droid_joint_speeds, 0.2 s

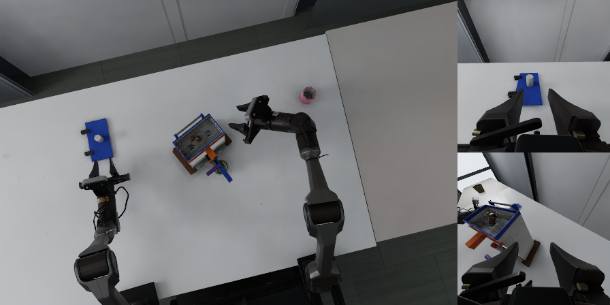R joints 0 124 -103 64 62 -79, 533 -154 187, 39 75 -53, 80 -56 -21, 61. L joints 2 124 -48 7 -57 -8, 509 312 70, 97 -3 -26, -4 -100 -1, 47. Camera 237 -64 1499, 15 -3 -99, -22 -98 0

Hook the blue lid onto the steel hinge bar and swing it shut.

[0.00, 0.00, 0.00, 0.00, 0.00, 0.00, 0.40, 0.02, 0.15, -0.21, 0.00, 0.04, -0.01, 0.52]
